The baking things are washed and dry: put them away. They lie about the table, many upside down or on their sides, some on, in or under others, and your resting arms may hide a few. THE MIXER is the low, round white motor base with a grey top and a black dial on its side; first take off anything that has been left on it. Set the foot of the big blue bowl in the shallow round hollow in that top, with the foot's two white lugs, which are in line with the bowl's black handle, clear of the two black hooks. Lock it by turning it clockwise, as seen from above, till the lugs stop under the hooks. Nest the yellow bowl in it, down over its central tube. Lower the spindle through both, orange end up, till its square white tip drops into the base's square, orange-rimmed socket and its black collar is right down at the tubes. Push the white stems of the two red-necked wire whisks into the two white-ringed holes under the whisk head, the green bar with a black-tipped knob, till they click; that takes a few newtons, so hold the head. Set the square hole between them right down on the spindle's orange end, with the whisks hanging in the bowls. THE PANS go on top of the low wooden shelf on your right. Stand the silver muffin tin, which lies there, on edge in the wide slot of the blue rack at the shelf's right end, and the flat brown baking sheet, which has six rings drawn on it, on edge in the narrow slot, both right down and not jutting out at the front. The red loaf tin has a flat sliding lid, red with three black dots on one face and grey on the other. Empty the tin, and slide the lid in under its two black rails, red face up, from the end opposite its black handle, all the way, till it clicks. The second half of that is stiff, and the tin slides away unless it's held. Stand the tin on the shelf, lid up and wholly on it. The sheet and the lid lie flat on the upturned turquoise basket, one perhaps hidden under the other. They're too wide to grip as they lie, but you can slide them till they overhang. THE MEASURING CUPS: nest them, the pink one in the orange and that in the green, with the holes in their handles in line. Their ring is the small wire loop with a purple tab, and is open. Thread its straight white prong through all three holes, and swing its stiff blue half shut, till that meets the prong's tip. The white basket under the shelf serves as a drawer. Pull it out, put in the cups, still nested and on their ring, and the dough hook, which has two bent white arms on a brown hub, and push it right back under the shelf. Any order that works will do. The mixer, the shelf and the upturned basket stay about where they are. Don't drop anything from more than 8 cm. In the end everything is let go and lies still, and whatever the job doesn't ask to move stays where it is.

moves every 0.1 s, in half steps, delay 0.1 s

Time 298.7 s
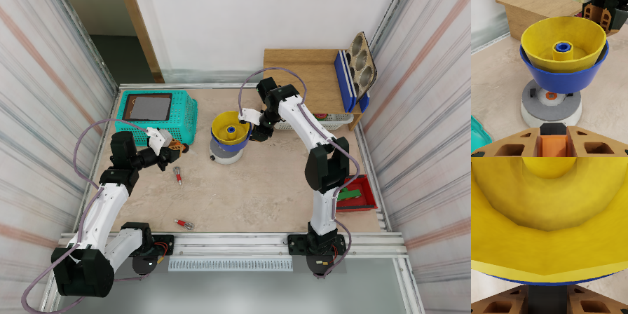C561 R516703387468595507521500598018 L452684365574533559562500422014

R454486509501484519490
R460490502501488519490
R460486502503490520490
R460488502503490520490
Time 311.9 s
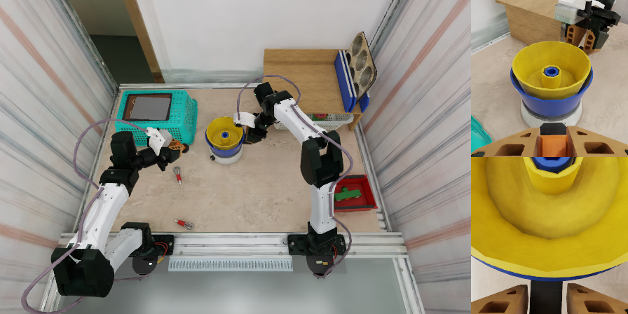C561 R509712390455589504507499600021 L452684365574533559562500422014

R509524496494502492500
R508522497494502492500
R512522496494502495507
R515520497495500496507
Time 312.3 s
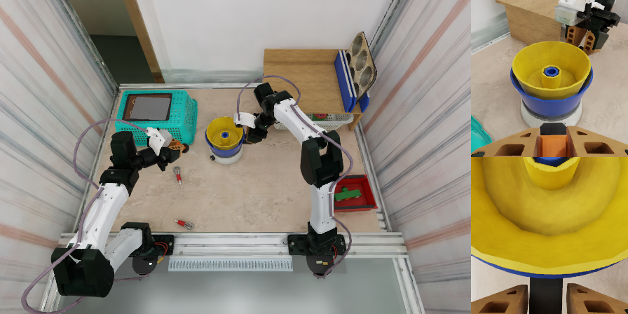C561 R510713390457590504507499600022 L452684365574533559562500422014

R516514495
R513508498
R506504498
R502502496
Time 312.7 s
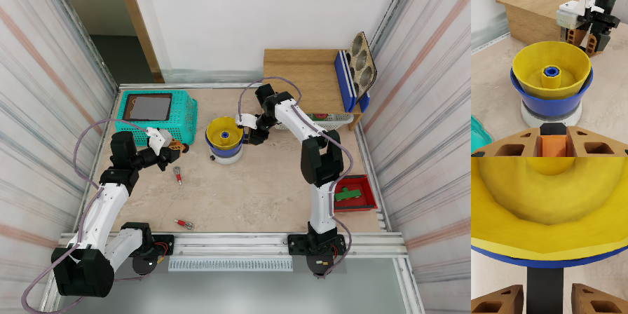C561 R511714390458591503508500600027 L452684365574533559562500422014

R502502496
R502502496
R502502496
R502502496
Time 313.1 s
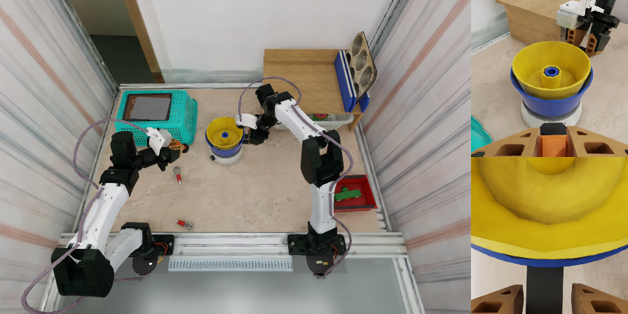C561 R511714390458591503507500600027 L452684365574533559562500422014

R502502496
R502502496
hold
hold
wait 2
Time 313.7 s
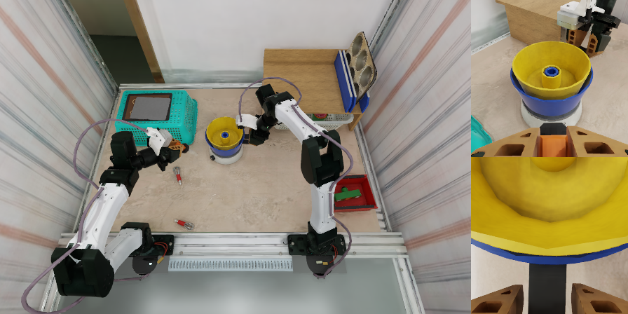C561 R512715390458591503507500600027 L452684365574533559562500422014

hold
R498500494500506500500
R497500490500512500500
R494496485500522500500
R490480490507530502500
R484462492515538504500
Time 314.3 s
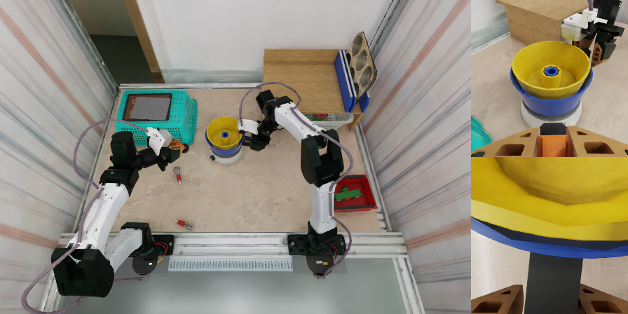C561 R514721384461592496515510598027 L452684365574533559562500422014

R476450495521542505500
R472448498524544505500
R471452501522546506500
R471458504521548505500
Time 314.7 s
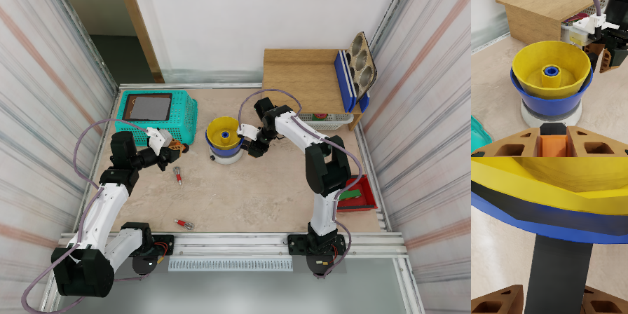C561 R513720379463593503530508595027 L452684365574533559562500422014

R471458504521548505500
R469456505521550505500
R469456505520550507500
R466456508520550507500
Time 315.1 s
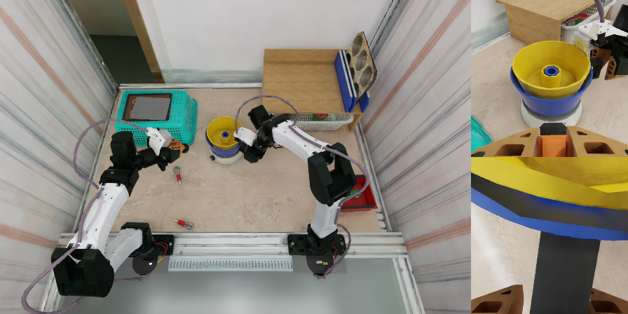C561 R511721374468594511548506588027 L452684365574533559562500422014

R466454508521550509500
R464454512523548508500
R465452513523546508500
R474452522523536511500
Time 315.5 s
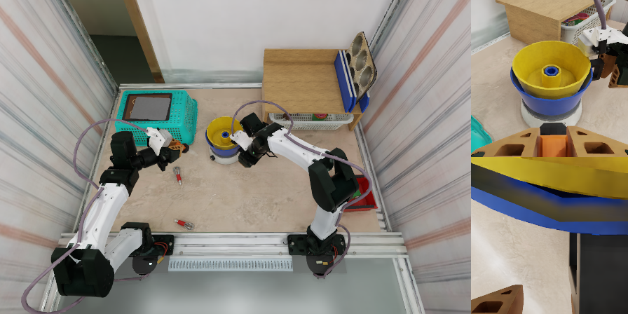C561 R507721370473595517564504577027 L452684365574533559562500422014

R477454522523534511500
R477454522523532511500
R474452522523526511500
R473452520523526511500
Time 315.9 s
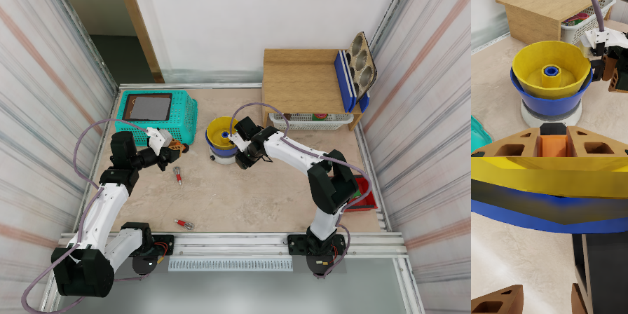C561 R505721368478595522574502567027 L452684365574533559562500422014

R473452520523526511500
R473452520523526511500
R473452520521524512500
R478452524521518512500
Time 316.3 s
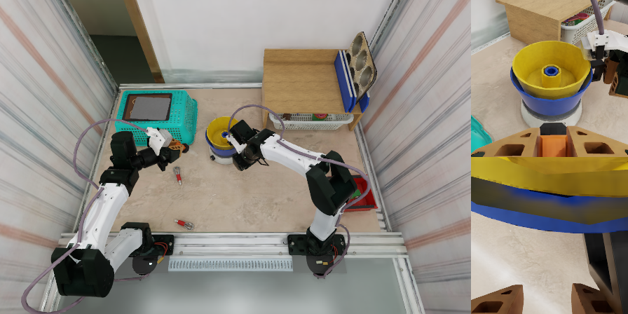C561 R504721367481595524580501560027 L452684365574533559562500422014

R480452527521514512500
R480452527521510512500
R480452527521508512500
R479452525521506512500
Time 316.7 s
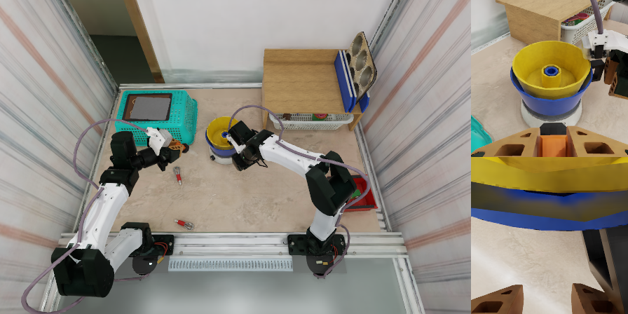C561 R504721367482595525582501557027 L452684365574533559562500422014

R479452525521506512500
R481454524520504510500
R485464521516502508500
R489476515509502506500
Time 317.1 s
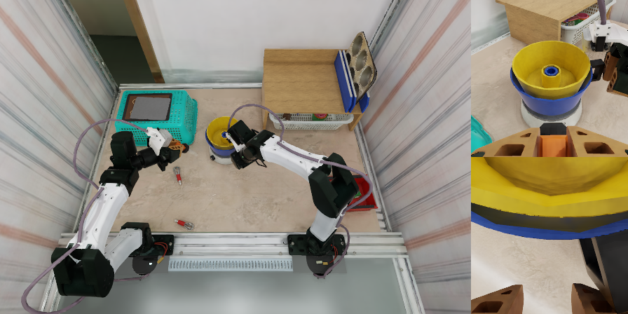C561 R503717369480593531583499555027 L452684365574533559562500422014

R489484515506500505500
R489486513506500505500
R489486513506500505500
R488488511505498504500
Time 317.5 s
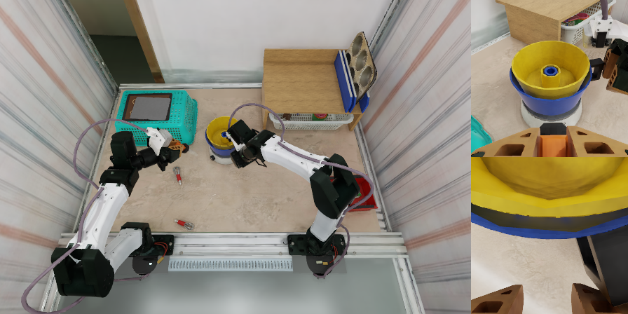C561 R503716369480593532584499555027 L452684365574533559562500422014

R490490510505498504500
R490490510505498504500
R490490510505498504500
R491490509505498504500
R491492509
R492494506
R492494506
R499494498505498506500
R507496490508498507500
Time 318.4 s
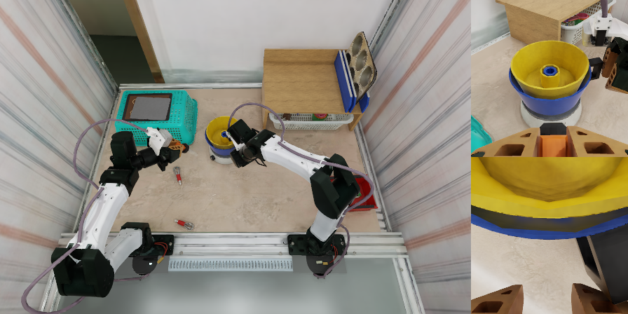C561 R502716369480592533584499555027 L452684365574533559562500422014

R519498489508492507500
R531510485505488504500
R545532484494478495505
R561562478482472486505
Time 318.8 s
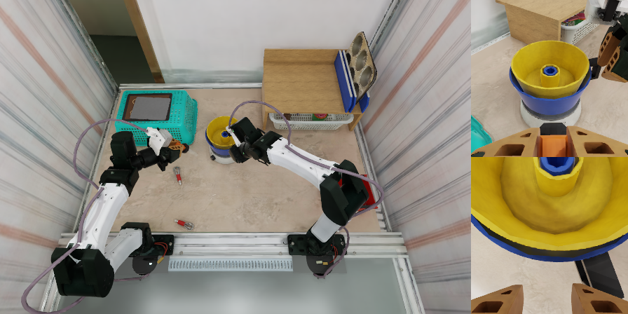C561 R500707374468583545581499559029 L452684365574533559562500422014

R564572476477468482505
R557574466474466482500
R547572456473470483500
R542572452471472484500
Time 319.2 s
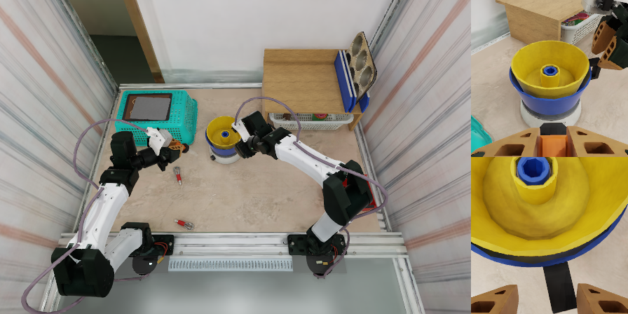C561 R505707378465583544574496567034 L452684365574533559562500422014

R540572453470474482500
R540574453468478484500
R540574453468480484500
R537574453467482485500
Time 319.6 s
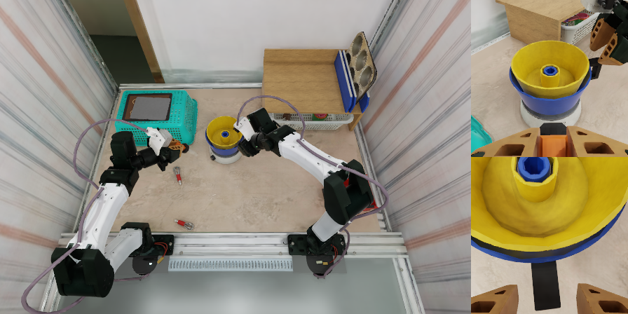C561 R507707379462582542567493574034 L452684365574533559562500422014

R536574451467486485500
R532574449465490486500
R530574446464492484500
R528576447462496486500
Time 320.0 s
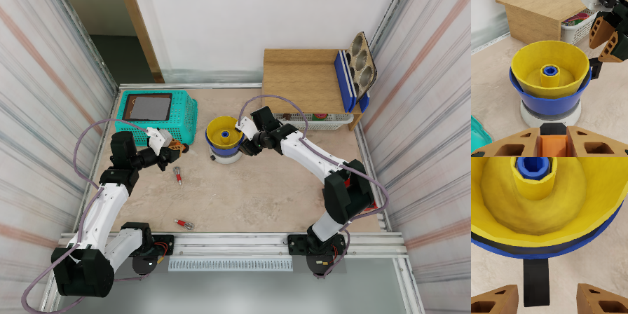C561 R508707380460582541562491578034 L452684365574533559562500422014

R528576447462498486500
R531576448462498486500
R531570448465498486500
R528556450471498487500
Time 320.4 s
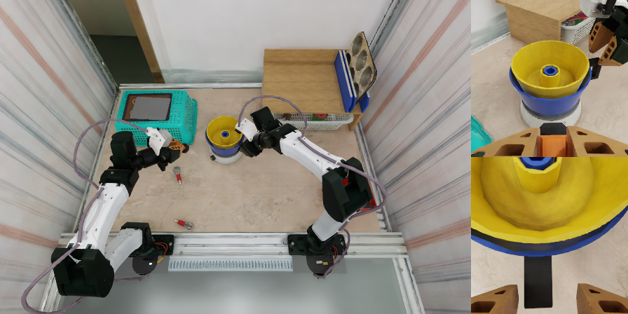C561 R509710380460584537561494579034 L452684365574533559562500422014

R523542453476500488500
R519536461480500490500
R516526471484500492500
R509516481491500494500
